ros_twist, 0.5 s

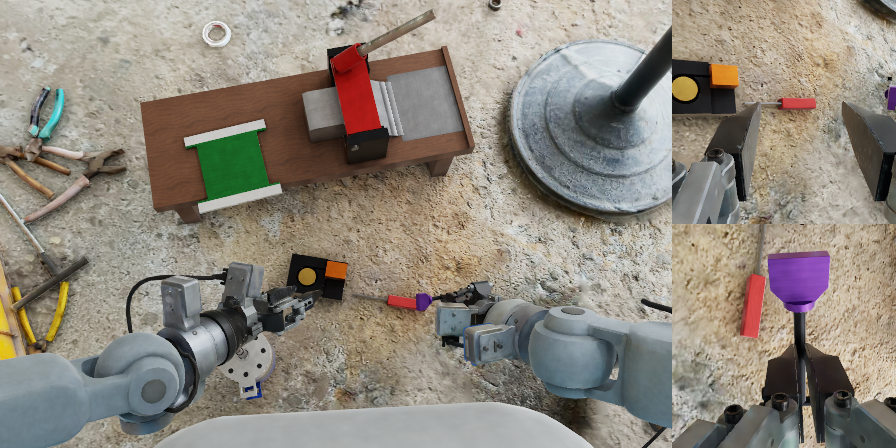R 292 -174 163, 40 32 -86, 91 -2 42, 6. L 296 44 245, 42 -60 -68, -28 -80 53, 45. Camera 104 7 1197, 29 -2 -96, -5 -100 0

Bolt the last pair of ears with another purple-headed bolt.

right_twist: {linear: {x: 0.057, y: 0.094, z: 0.047}, angular: {x: 0.22, y: -0.14, z: -0.04}}
right_gripper: {position: 0.000}
left_twist: {linear: {x: 0.004, y: -0.037, z: 0.023}, angular: {x: -0.21, y: -0.30, z: -0.05}}
left_gripper: {position: 0.045}
